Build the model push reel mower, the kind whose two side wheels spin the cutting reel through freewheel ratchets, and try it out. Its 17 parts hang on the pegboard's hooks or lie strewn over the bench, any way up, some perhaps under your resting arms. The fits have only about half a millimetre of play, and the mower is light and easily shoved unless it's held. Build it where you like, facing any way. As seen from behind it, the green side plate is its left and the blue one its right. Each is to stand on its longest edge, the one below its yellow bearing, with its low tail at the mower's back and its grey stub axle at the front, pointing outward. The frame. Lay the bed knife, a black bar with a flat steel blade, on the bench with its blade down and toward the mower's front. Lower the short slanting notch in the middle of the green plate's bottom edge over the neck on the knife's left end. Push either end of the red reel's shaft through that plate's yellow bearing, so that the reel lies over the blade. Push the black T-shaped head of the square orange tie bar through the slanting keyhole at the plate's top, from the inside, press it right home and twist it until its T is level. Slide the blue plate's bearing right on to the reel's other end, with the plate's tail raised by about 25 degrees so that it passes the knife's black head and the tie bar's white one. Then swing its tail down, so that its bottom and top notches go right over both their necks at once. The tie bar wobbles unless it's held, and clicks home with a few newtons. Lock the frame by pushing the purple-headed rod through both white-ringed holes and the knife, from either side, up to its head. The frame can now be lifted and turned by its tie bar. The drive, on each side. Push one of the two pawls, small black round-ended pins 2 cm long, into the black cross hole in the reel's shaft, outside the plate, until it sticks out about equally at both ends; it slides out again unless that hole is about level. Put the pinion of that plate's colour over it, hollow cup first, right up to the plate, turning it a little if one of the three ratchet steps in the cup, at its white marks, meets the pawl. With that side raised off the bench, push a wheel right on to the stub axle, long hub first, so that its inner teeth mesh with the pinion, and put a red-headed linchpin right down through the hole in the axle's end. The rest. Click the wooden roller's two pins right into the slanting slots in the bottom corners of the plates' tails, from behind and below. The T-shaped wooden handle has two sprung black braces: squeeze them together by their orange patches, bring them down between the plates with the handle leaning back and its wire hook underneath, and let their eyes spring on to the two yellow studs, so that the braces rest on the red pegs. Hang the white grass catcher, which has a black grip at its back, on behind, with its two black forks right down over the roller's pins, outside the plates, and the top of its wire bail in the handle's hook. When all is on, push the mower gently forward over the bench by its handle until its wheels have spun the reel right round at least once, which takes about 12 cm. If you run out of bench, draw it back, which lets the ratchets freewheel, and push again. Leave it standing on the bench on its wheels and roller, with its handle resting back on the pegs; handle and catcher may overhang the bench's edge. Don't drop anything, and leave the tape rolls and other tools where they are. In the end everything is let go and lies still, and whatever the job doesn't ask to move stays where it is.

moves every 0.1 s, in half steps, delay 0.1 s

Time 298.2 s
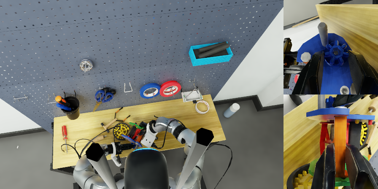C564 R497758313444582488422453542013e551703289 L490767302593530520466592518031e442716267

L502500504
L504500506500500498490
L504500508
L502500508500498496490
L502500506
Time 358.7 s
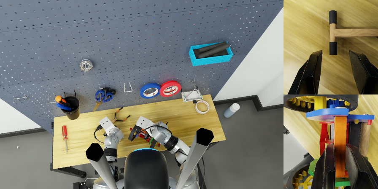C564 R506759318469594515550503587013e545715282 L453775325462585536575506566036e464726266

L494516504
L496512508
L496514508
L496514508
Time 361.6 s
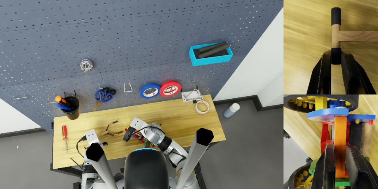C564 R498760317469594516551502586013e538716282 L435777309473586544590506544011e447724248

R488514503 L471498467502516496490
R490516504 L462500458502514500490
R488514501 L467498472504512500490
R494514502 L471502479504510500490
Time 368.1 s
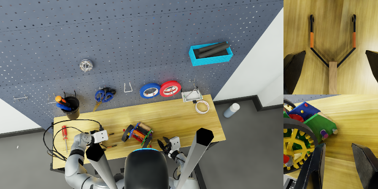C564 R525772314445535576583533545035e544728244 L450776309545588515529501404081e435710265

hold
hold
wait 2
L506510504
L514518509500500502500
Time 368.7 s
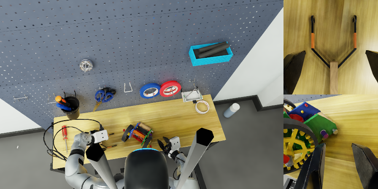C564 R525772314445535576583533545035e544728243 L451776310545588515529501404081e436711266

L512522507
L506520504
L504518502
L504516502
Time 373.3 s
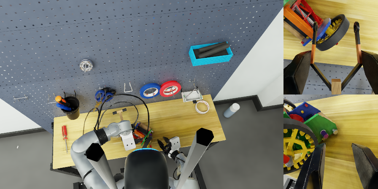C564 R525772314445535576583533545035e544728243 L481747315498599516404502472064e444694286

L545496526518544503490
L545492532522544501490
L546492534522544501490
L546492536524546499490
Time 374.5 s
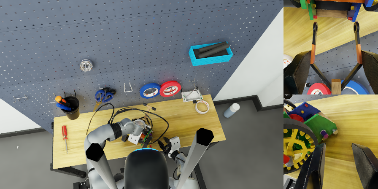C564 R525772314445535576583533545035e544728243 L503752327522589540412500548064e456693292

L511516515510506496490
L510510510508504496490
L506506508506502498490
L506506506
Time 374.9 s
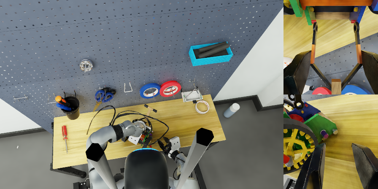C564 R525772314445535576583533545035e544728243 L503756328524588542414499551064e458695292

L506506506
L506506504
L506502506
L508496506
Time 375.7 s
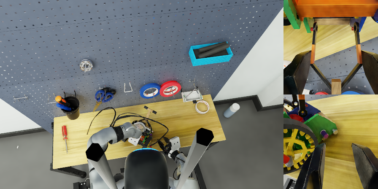C564 R525772314445535576583533545035e544728243 L503760328524587543414498551064e458697291

L506492506
L506492506
L504494504
L502496504
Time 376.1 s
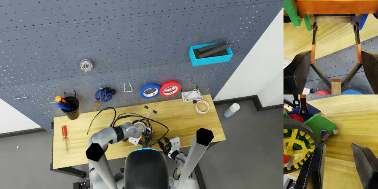C564 R525772314445535576583533545035e544728243 L504759328524587543414499551063e458697291

L502496502
L502496502
hold
hold
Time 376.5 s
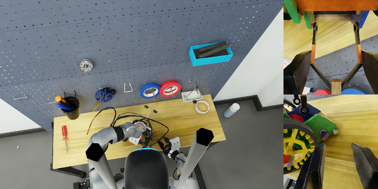C564 R525772314445535576583533545035e544728243 L504759329524587544414498551063e458697291

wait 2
L500510498500500498490
L498518496
L498516498
L494520496500502500490
L494522496
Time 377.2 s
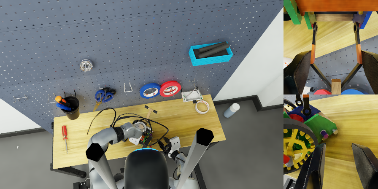C564 R525772314445535576583533545035e544728243 L504760329526586544414500551063e458698291

L492522496500500498490
L492520496
L494520496
L492520496
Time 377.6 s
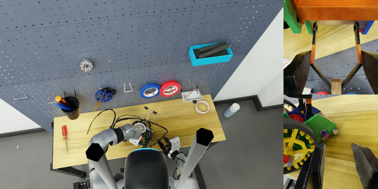C564 R525772314445535576583533545035e544728243 L504762328528585544414501551063e458699290

L492522496
L494516494
L492512496
L494510496
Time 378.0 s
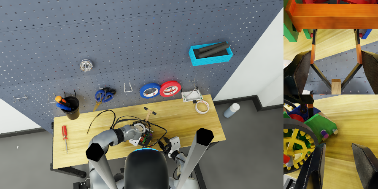C564 R525772314445535576583533545035e544728243 L504764328527585545414501551063e459700290

L494510496
L494510496
L494508494
L496506496
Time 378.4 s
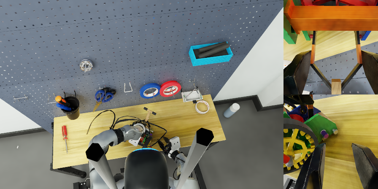C564 R525772314445535576583533545035e544728243 L504765328527585545414501551063e458701290

L498504498
hold
hold
hold
L500500500500500500514
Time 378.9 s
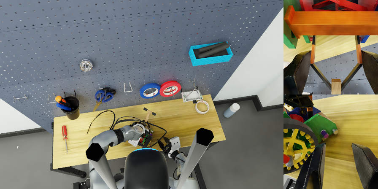C564 R525772314445535576583533545035e544728243 L503765328527586544414500551063e458701290

L500500498
L500500498500500500496
L500500498500500500491
L500500498500500500495
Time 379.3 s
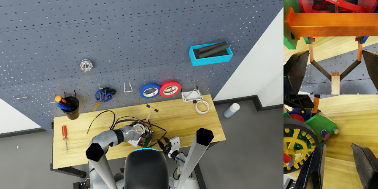C564 R525772314445535576583533545035e544728243 L503765328527585544414500551070e458701290

hold
hold
hold
hold
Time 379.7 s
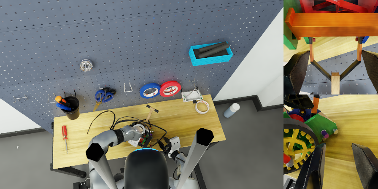C564 R525772314445535576583533545035e544728243 L503765328527585544414500551069e458701290

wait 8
R524484511502504496500 L500500500500500500513
R547466520502508492500 L500500500500500500513
R565454527502510490500 L500500500500500500508
R545466520502508494500
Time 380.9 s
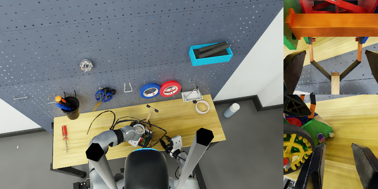C564 R529769316447536577584530544035e545727243 L503765328527585544414500551081e458701290

R557458529502512492500 L493478488498498500495
R576446538505516488500 L483454475496494500495
R584438546505518486500 L491454470492486496488
R576442545505518488500 L501466476490478496490
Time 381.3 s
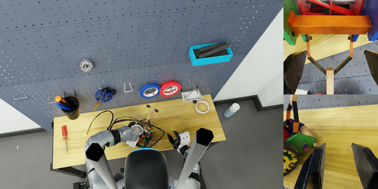C564 R540761321454538581589523539035e550726243 L500761326524586545412500548075e455699289

R566446543505516488500 L505478484490472496494
R547464528504512492500 L498488492492480496500
R547464532504512492500 L500490492492480496491
R552458542504512492500 L498492492490476496491
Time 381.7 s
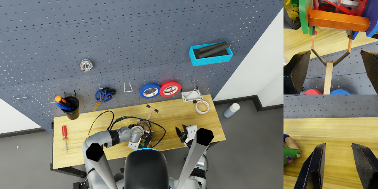C564 R549754327462539584593517534035e554725246 L500758323520588544407503537066e453699289

R562450551505514488500 L496492490488470495495
R545468532502512492500 L502494490492480496500
R548472534502512492500 L504492492492480496493
R554466544502514492500 L504492492490476496493
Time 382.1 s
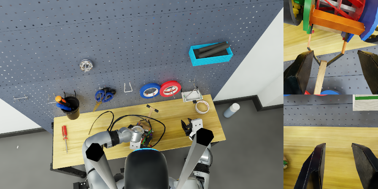C564 R556748333469539587595511529035e557723251 L499757322515589542403505524058e453700288

R563458557505516488500 L502492490488472493500
R546474534502512492500 L504494492492480496500
R548478534502512492500 L504494492492480496492
R550472538502512492500 L504494492490480496492
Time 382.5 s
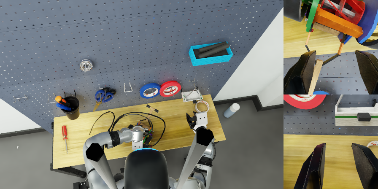C564 R562743341475539589597507524035e560721258 L498756321510591540401507510051e453701288

R554468544502512490500 L504496492490478496500
R548474536502510492500 L504496494492482496500
R539480526502510494500 L504496496494486496500
R525484515504506496500 L502496496490476496493
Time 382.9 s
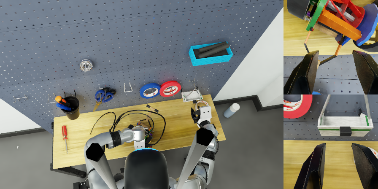C564 R568740347481539590598503520035e561719264 L498756320507592538400508498045e454702288

R518484509504504496500 L504496494486464495493
R516482507504504496500 L504498494484456493492
R514482507504504496500 L500498498484452495495
R514482507504504496500 L500500496482452495500
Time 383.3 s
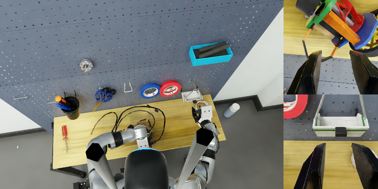C564 R569741348482540590598503519035e562718265 L498755320502595533403509478036e456703288

R512482507 L500502496482452495500
R508486504 L500506494482454493500
R506490504 L500508494482454493500
R504494502 L498510494482452495500
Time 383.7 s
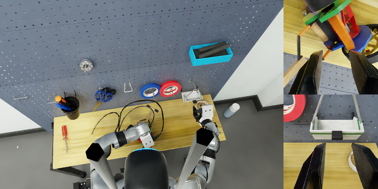C564 R571739348483539591598501517035e562718265 L498756319496597523413508452035e460705288

L498512492482452495500e518494507
L498514492484454495495e516492507
L496514492484456495495
L496512492488470497500
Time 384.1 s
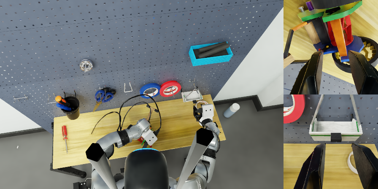C564 R571738349484538591599501517035e562718265 L497758318493599513430504429032e463705288

L500510492488470495500
L500512492488466495500
L500510494488472497500
L502504494492486498500e508490506
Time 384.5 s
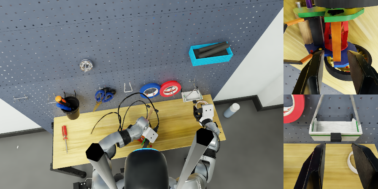C564 R571738349484538591599501517035e562717265 L497760318493600505445501417031e465706288

L502502496496496498500e502488508
L504500496
L504500498
L504496500
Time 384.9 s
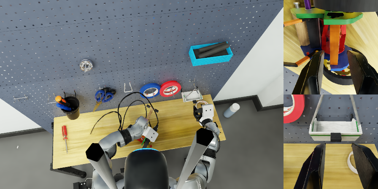C564 R571738349484538591599501517035e562717265 L497761317494600502449499414031e465705289

L504496500
hold
hold
hold
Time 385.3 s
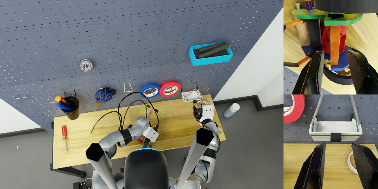C564 R571738349484538591599501517035e562717265 L497760317494600502448499414031e465705289

hold
R495510512 L500514502
R495518520502500500500 L498524504
R493520524 L496528504
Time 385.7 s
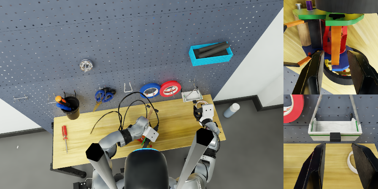C564 R571739350484538591599501517035e562717266 L497761317494600503449500414031e466705289

R489518522 L498526498
R489512520 L496522496
R489510518 L496520496
R487510517 L498520494
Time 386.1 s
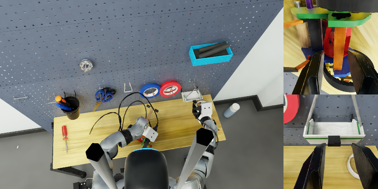C564 R571741353485538591599500516035e560716270 L497765318494600504449500414031e467706288

R487510517 L498520496
R487508515 L500516494
R490504510 L498512496
R490504508 L498510494
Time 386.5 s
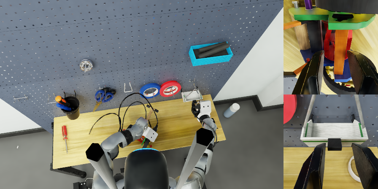C564 R571743355485538591599501516035e560715273 L497766318494600504449500414031e468707288

R490500508 L498510494
R490500508 L500510494e504496502
R490498506502498500473 L498510494498500502470e502496502
R490498506502498500473 L498508492498500502470
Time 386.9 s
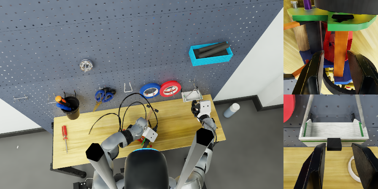C564 R571743356485538591599501516029e559715273 L497767318494600503448500414024e468706288

R488498505502498500485 L498504496500500500484
R488498505502498500491 L500502496498500500488
R492496504502498500491 L500504496498500500488
R494496504502498500491 L498504498498500502488
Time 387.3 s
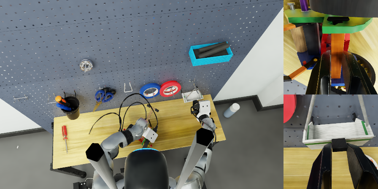C564 R570743356485538591599501516018e559715273 L497768318494600503448500414013e468706288

R494496504
R496498502 L496502498
R498496502
R498496502
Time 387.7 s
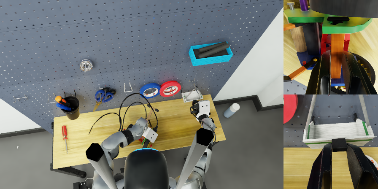C564 R570744356485538591599500516018e559715273 L497768318494600503449499414013e468706288

hold
R500490498 L500490498
R500484496 L500480498
R503478488 L496474498500512498490
R507480480 L492472504502522498490
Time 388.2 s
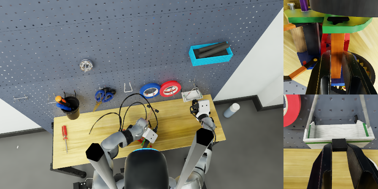C564 R569741356484537592598500518018e559715272 L496767316493600502448498415013e467706288

R511484470 L490476506502534498490
R516484465 L492482506504540498490
R516490451 L494484508504542496490
R519492443 L491486512506542496490
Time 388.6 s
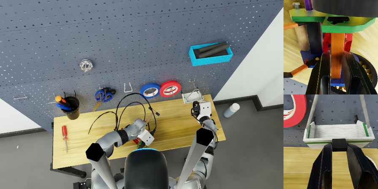C564 R569739351483537591598500518018e561717267 L493766315493600501434496425013e462704289

R517494437 L495484512506544496490
R515496437 L495484512506544496490
R505508430498490502490 L495486512504544498490
R493518426494480502490 L495486514504544498490
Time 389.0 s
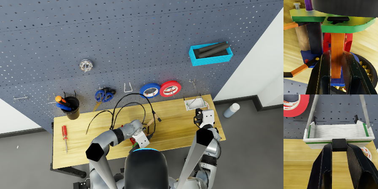C564 R571738341483537591598500518018e563719257 L490765314495600502417497444013e458702289

R483530423492470500490 L497486514506542498490
R479530427494466498490 L493486516506540498490
R486522449496476498490 L497486516506526498490
R486528447494476500490 L501486516504528498490
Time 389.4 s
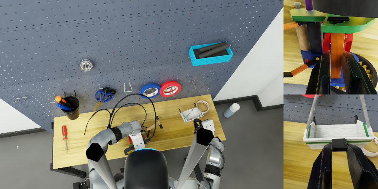C564 R566743328466540585593500537018e565719247 L489765314496600503405497468013e457700290

R485536437492472500490 L501486516506530498490
R492532446492478498490 L501486518506524498490
R491532444492478498490 L503488516504526496490
R487538435490472498490 L503488516504530498490
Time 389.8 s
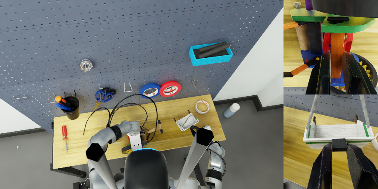C564 R562746321454541579587501550018e565718244 L489765314497600503402498481013e458699290

R495536444490480498490 L503486516506524498490
R493536442490478496490 L509486514506526498490
R489540431488472495490 L507486516506530498490
R495536442490478498490 L505486516504524498490
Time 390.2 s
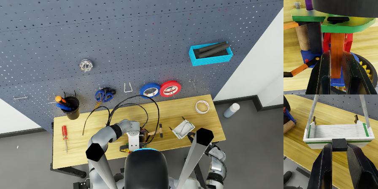C564 R558751313442544569577502564018e566717242 L489765314498600504400498497013e458698291

R493536440490478498490 L505488514504526498490
R487542431488472497490 L509488514504530498490
R493536442488480497490 L509486516506524498490
R486538449488478495490 L507490516506526498490
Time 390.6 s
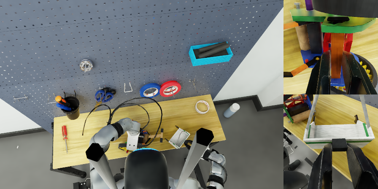C564 R554756304432546556565503576018e566717241 L490765314500600503401499514013e460697292

R478540453490474496490 L509492516506530498490
R486536459490478498490 L509490518504524498490
R481534473492482500490 L505494516504514500490
R477532485492484500490 L499498516504506500490
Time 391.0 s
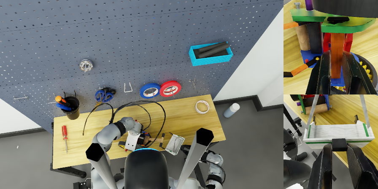C564 R550760299424548544552503585018e565718243 L491766314501600503404500529013e463696293

R476532489492484498490 L501500516506504500490
R489528483490490498490 L501498514
R493524486492494500490 L501498514
R492520490492496500490 L499498512
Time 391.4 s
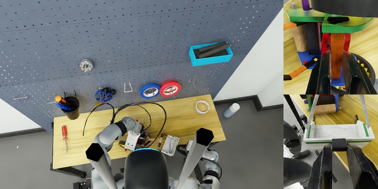C564 R545763300420549536543503590018e564719248 L492767315501600504405500533013e464696293

R492520492492496500490 L499500512
R492520490492496500490 L500500510
R494520490492496500490 L500502510
R494520490492498500490 L500502510
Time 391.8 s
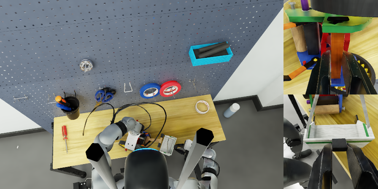C564 R542765301419549532538503592018e564720251 L492767315501600504406500533013e465696293

R494518492494498500490 L500504510
R498516490494500502490 L498502510
R505512488494502500490 L498502510
R507512484492504500490 L498502510
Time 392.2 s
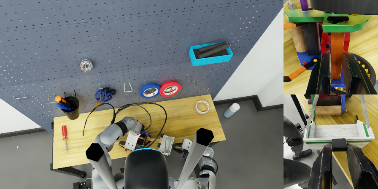C564 R540766302418549529535503594018e563720253 L492768315501600504406500534013e465697293

R507510486492504500490 L498502510
R509510486492504500490 L498502510
R509510486492504500490 L498502510
R508508490494504500490 L498502510
